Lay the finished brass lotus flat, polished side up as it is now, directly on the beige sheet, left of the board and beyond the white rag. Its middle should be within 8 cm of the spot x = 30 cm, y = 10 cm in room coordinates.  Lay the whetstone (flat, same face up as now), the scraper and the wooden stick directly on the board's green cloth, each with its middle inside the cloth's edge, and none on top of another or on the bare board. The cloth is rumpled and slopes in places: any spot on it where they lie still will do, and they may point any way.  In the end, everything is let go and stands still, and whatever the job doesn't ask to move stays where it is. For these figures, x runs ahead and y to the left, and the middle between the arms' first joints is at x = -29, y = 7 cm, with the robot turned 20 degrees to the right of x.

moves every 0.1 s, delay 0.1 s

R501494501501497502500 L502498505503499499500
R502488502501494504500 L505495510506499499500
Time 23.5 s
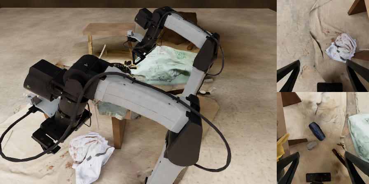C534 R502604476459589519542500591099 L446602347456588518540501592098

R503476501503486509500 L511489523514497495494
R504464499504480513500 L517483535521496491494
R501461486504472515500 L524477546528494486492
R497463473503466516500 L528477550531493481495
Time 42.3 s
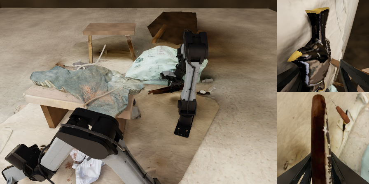C534 R548661498460591492474497596037 L394666379448554566461416538071

R445426458493507505490 L525494455483498492500
R440430455492509507490 L525481457484499494500
R440431458492512508490 L522463462486500497500
R441430461493513508490 L516445468488501502500
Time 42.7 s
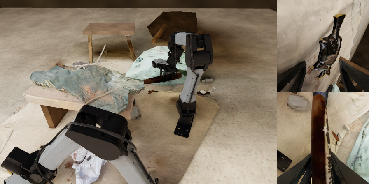C534 R532639490459591493473495596037 L404667369458570557446430547071

R441430462494514508490 L505427474491502507500
R442430463495515507490 L495415479493503513500
R443431463495515507490 L489421483494503515500
R445432466495516507490 L491435486495503515500
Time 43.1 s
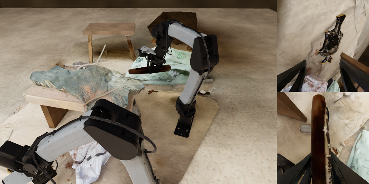C534 R513619480454588494478495597037 L411654362464578552440438551071

R447435469496517506490 L490454489496503514500
R446440472495517505490 L488463490497503514500
R442446472496517504490 L483465492497503516500
R440450471497518505490 L479463493498502519500
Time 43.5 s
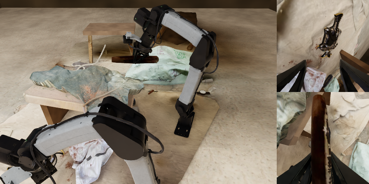C534 R493600468449586496484496599036 L414650361468580551438442552071

R436462469498517505490 L477462494498502520500
R434472469498517505490 L476463494498502520500
R437485472499516505490 L477465495498502519500
R440492476500516506490 L480472496498502516500
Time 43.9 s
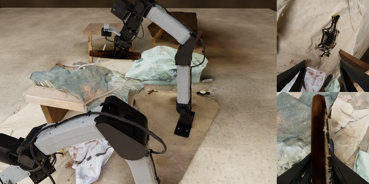C534 R471590456447585498491497600036 L412646360464579551442439553071

R454498483500514505490 L487485498499501510500
R463497488501512507490 L493496499499500505500
R478499495501510504490 L497501500
R485501498501507502490 L499502500
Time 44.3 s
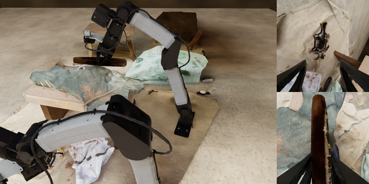C534 R458595449450587502500497600036 L408640359456574550450433555071

R488503500500505501490 L501503501
R492505500500503500490 L502504501
R495499499501502502490 L503504501
R495498499501502503490 L503504501
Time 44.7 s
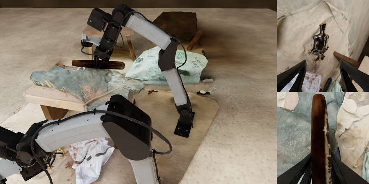C534 R456598449453588504503498600036 L407640359455574550451433555071

R495498499501502503490 L503504501
R495497499501502503490 L502503501
R495497499501502503490 L501502501
R495497499501502503490
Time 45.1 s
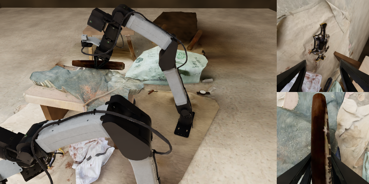C534 R456598449453588504503498600036 L408640359455574550450433555071

R495497499501502502490
R495497499
R495497499
R496497499
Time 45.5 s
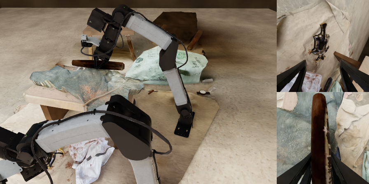C534 R455598449453588505505496600036 L408640359455574550450433555071

R497498499
R498498500
R498498499
R498498499
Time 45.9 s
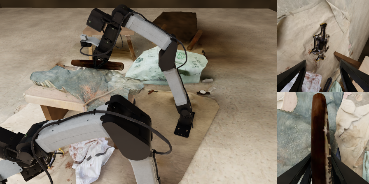C534 R455598449452588506506497600036 L408640359455574550450433555071

R499498500
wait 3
R500501499
R500504498
R500506498
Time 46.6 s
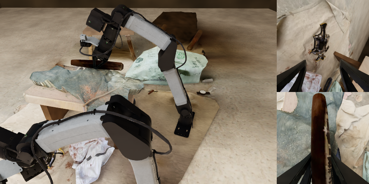C534 R454598449452588506506497600036 L408640359455574550450433555071

R500500500
hold
hold
R502502500
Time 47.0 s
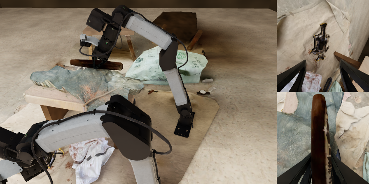C534 R454598449451587506506496600036 L408640359455574550450433555071

R503501500
R503501500
R503501500500500499519
R503501500500500499519
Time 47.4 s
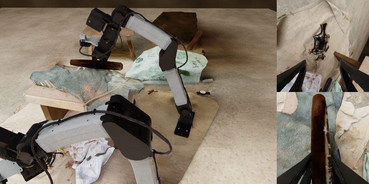C534 R454598449451587506506496600037 L408640359455574550450433555071

R503501500500500499516
R503501500
R503501500
R502501500
